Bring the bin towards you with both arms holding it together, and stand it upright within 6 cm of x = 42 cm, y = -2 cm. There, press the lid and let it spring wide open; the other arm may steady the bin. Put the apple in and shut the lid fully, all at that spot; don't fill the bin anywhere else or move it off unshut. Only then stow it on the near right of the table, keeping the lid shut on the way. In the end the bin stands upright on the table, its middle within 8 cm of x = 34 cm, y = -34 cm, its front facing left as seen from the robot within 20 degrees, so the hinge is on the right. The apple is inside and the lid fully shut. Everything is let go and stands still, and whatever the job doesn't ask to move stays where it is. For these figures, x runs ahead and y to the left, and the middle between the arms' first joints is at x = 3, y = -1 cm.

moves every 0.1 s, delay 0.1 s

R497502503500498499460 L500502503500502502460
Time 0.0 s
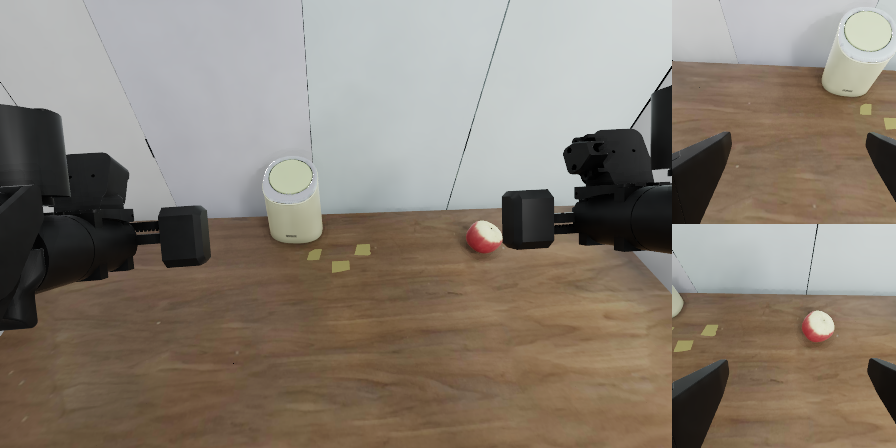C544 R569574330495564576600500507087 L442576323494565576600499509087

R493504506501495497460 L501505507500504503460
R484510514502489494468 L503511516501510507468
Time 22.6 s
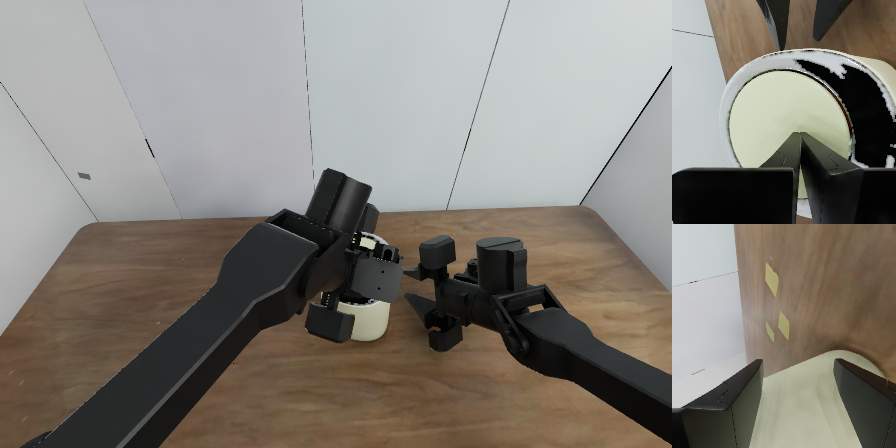C544 R532626340443551564515584447047 L509605331533576556477565427000

R500500500500500500490 L499502499
L498493498
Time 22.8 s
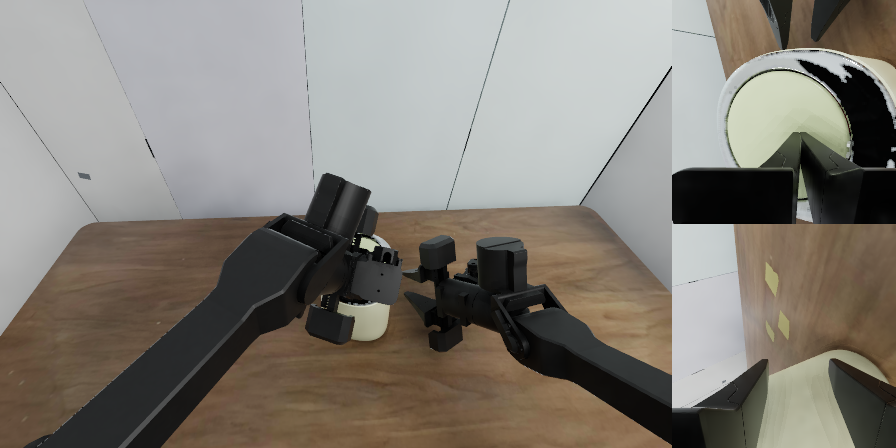C544 R532626340443551564515584447038 L509606331534575557477565428000

L495485498500499500500
L491480497501497500500
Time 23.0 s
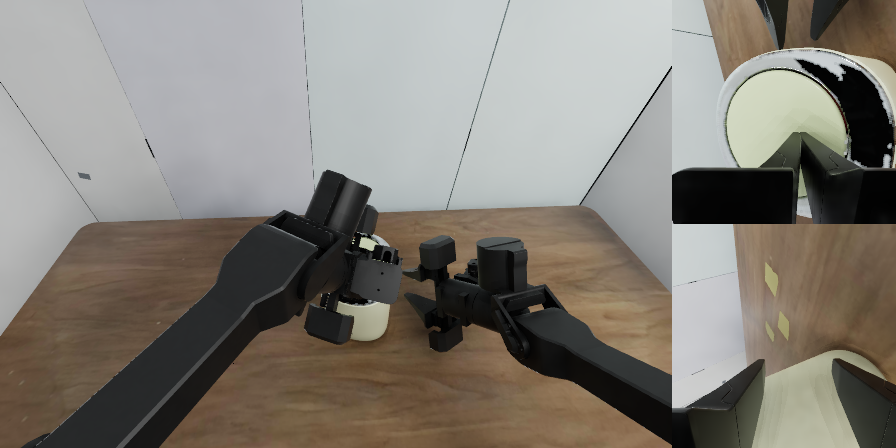C544 R532626340443551564515584447040 L509604331533576556476564427000

L478488498504491498539
L466497498506486497539
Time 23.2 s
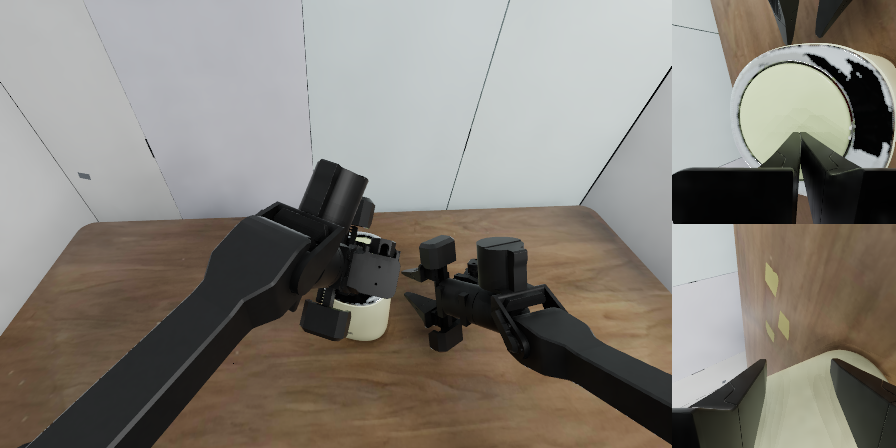C544 R532626340443551564515584447039 L507600330532575558479565427005

L458510498507481495528
L455515498509478494506
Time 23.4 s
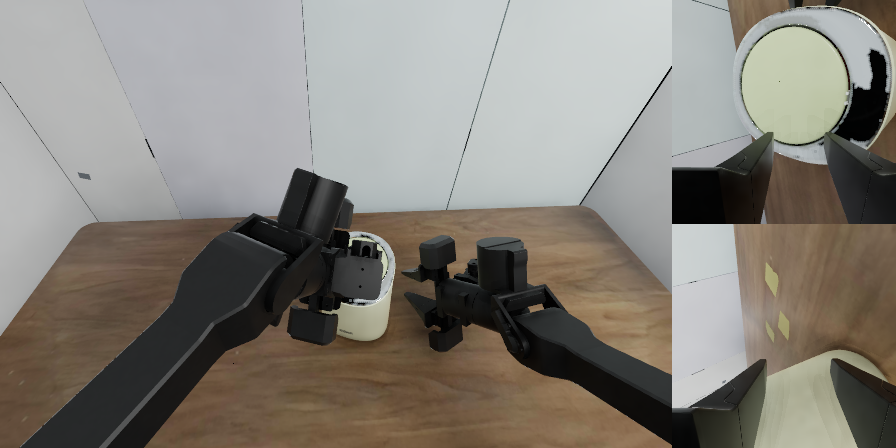C544 R532626340443551564515584447039 L499601329526571565489569429037

L467529498510481493500
L481541498510485493500
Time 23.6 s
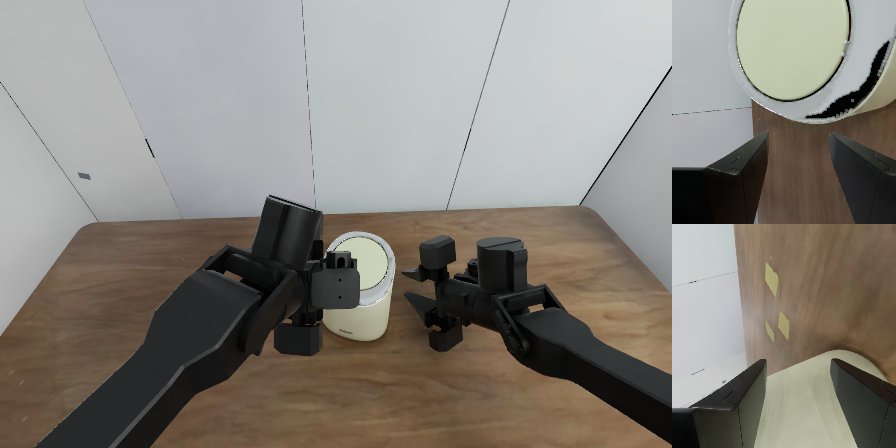C544 R532626340443551564515584447039 L491604329519565573502574433038

L494547497509489493500
L498545498509491493500
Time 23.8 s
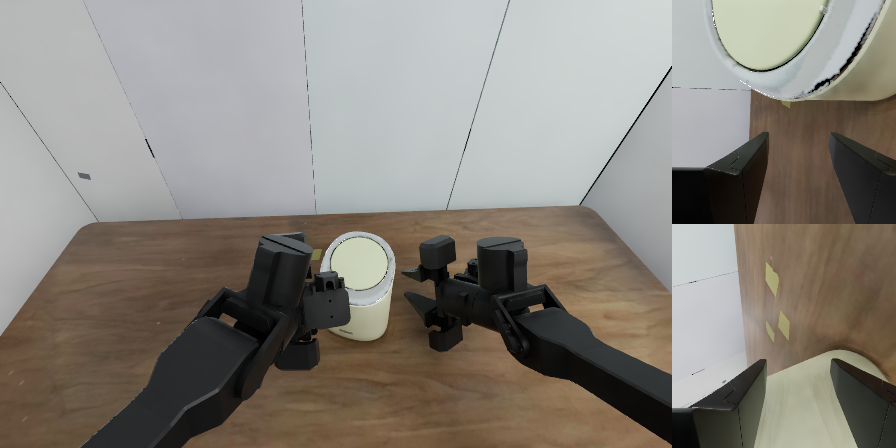C544 R532626340443551564515584447039 L488613328515559579511578439038

L500533499506494495500
L500521499504496496500
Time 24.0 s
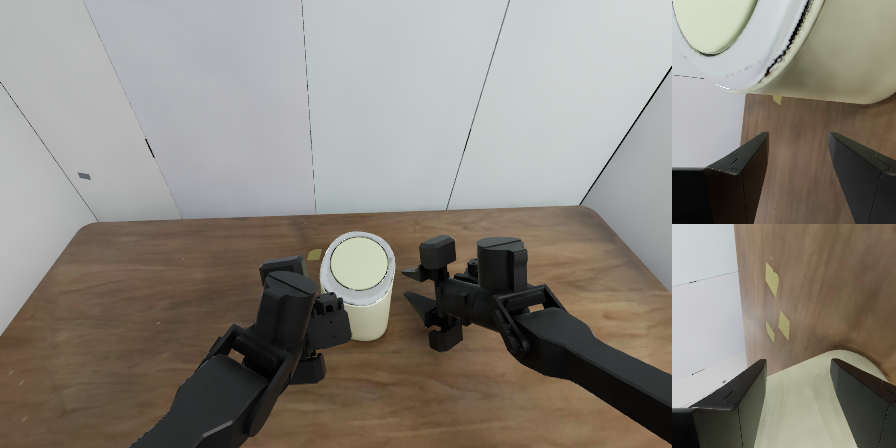C544 R532626340443551564515584447039 L488621327513554583518581445038

L499509500502498498500
L500504500
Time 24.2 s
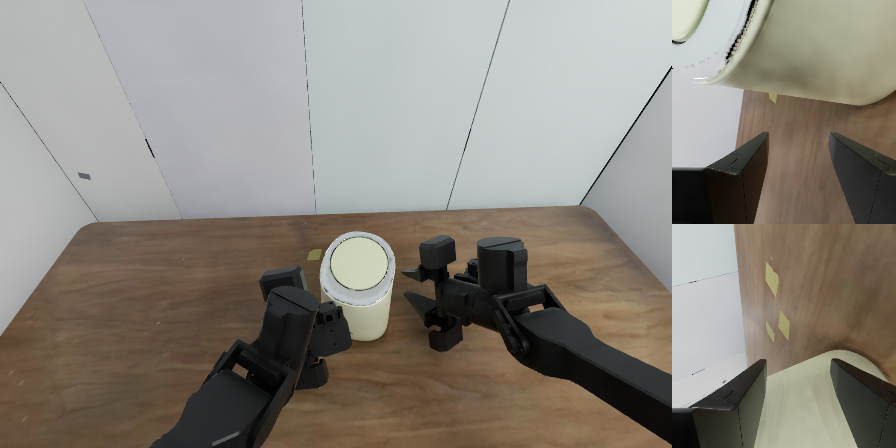C544 R532626340443551564515584447039 L488624327512551585521582447038

hold
hold
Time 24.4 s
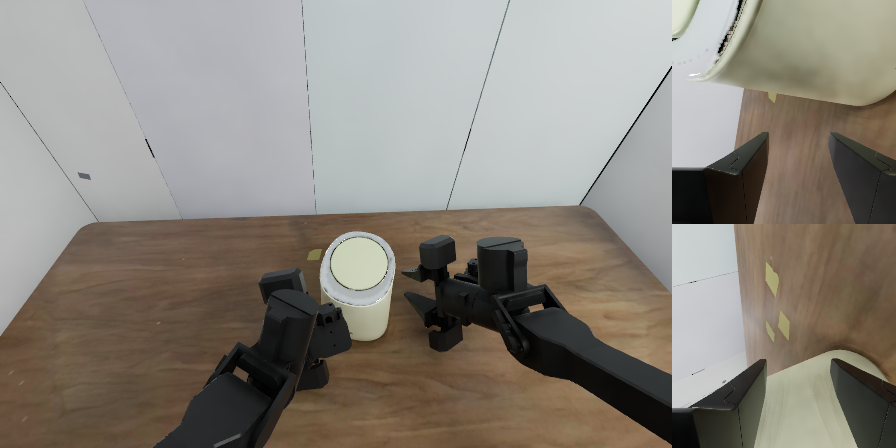C544 R532626340443551564515584447039 L488624327512551585522582448038

hold
R495500498 L505501501
R489501496 L511501501
R485501495499499501500 L513501502
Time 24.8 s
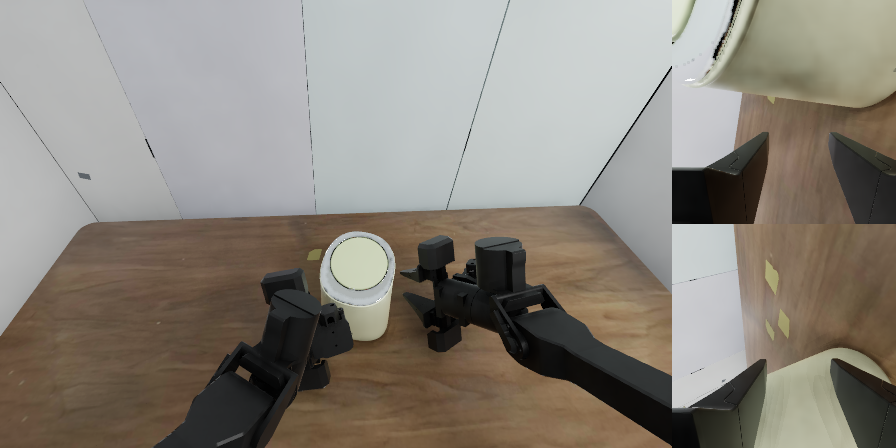C544 R531626339442551564515584447039 L489625327512551585521582448038

R486501495 L513501503
R487500495 L512500503
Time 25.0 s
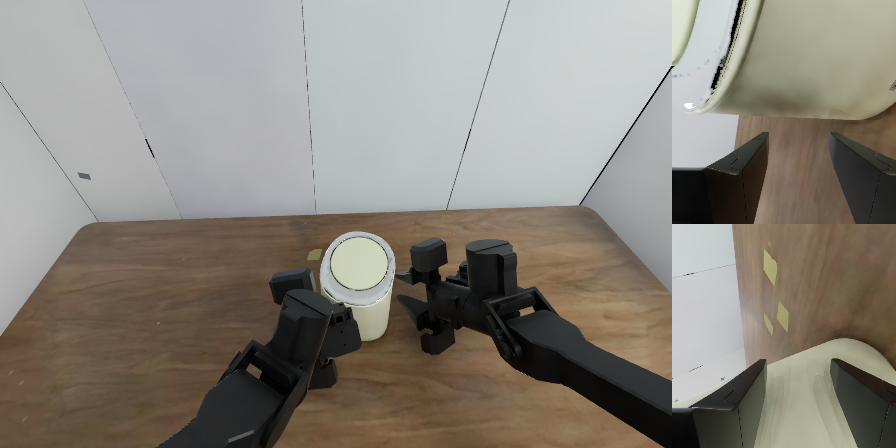C544 R528626338442551564515583447039 L492625328512551585521583448038

R489500497 L511499503
R492500498 L509499503
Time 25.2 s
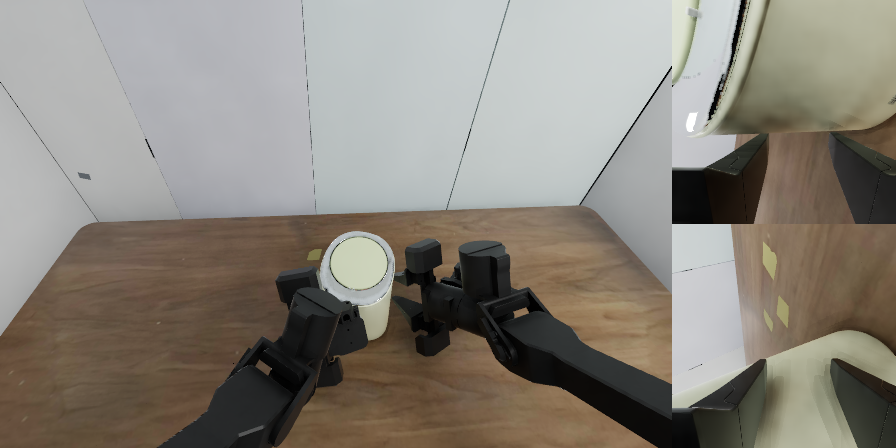C544 R526626338443551564514583447039 L493625329510551585521583448038

R490500496 L510500502
R491498495 L508497501
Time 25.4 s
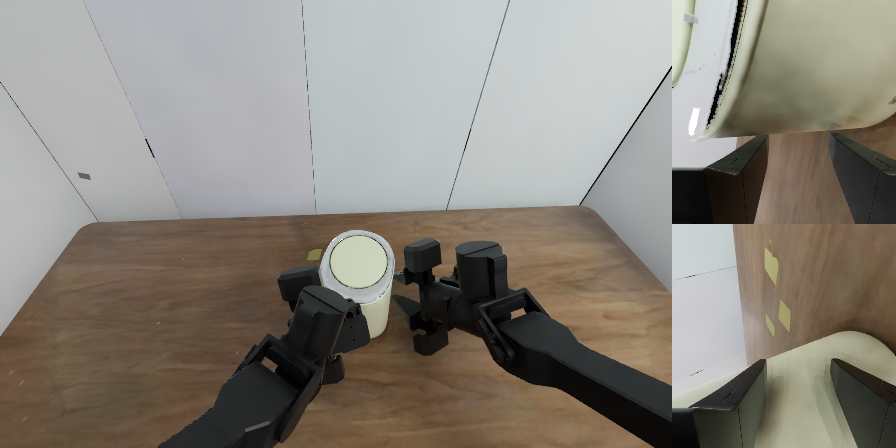C544 R526626338445551566514584447039 L493625329508551586521583449038

R492495495 L506494500
R492489495500497501500 L506488499
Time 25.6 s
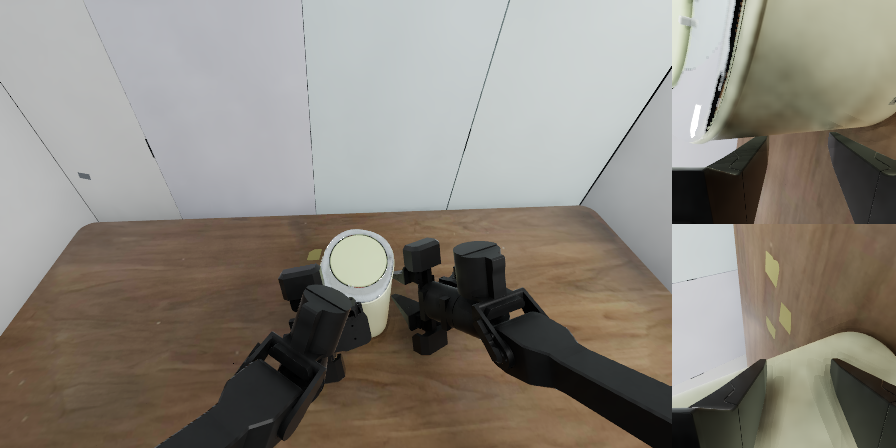C544 R526625339446552567514583446039 L493625330506551586521583449038

R493484496500497501500 L507483499
R493485496500497502500 L507484499
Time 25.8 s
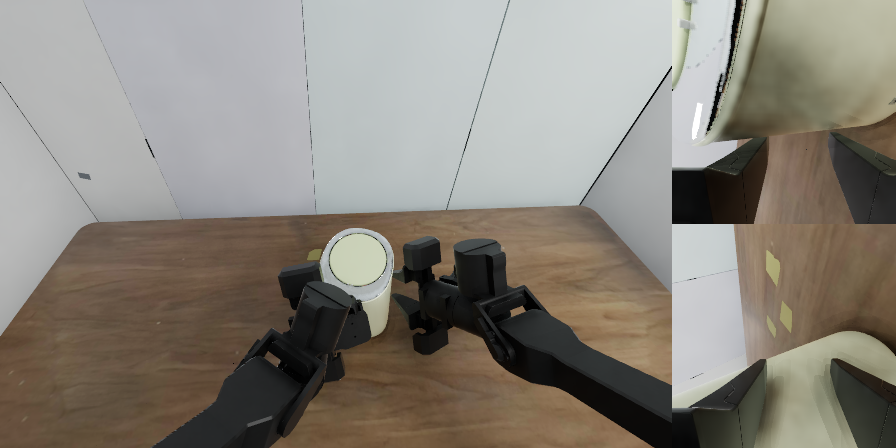C544 R526624338446552566514583446039 L493623330506552585521583448038

R493489496500497501500 L507488499500503498500
R493495496500497501500 L507493499500503498500
